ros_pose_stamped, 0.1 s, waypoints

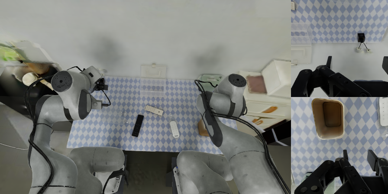R 319 -324 280, 10 -1 -100, 0 100 -1, 40. L 348 305 411, 48 1 -88, 1 100 1, 87. Camera -93 23 1136, 48 2 -88, 5 -100 1
right_pose: {position: {x: 0.3188, y: -0.3245, z: 0.2804}, orientation: {x: 0.002, y: 0.999, z: -0.004, w: 0.048}}
right_gripper: {position: 0.0401}
left_pose: {position: {x: 0.3481, y: 0.3047, z: 0.4112}, orientation: {x: 0.007, y: 0.968, z: 0.005, w: 0.249}}
left_gripper: {position: 0.0872}

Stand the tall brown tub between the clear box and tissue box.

right_pose: {position: {x: 0.3076, y: -0.3394, z: 0.2332}, orientation: {x: -0.003, y: 0.999, z: -0.006, w: -0.039}}
right_gripper: {position: 0.0397}
